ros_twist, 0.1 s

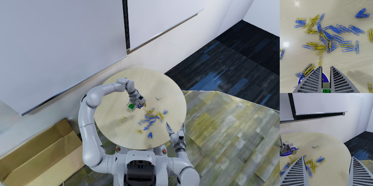R 363 -256 165, 94 1 -34, 0 -100 -1, 119. L 544 19 92, -2 -28 -96, -81 57 -14, 20. Camera -142 0 1317, 56 2 -83, 4 -100 0

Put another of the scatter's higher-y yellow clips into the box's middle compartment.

right_twist: {linear: {x: 0.000, y: 0.000, z: 0.000}, angular: {x: 0.00, y: 0.00, z: 0.00}}
right_gripper: {position: 0.119}
left_twist: {linear: {x: -0.047, y: -0.012, z: -0.001}, angular: {x: 0.01, y: 0.03, z: -0.04}}
left_gripper: {position: 0.021}
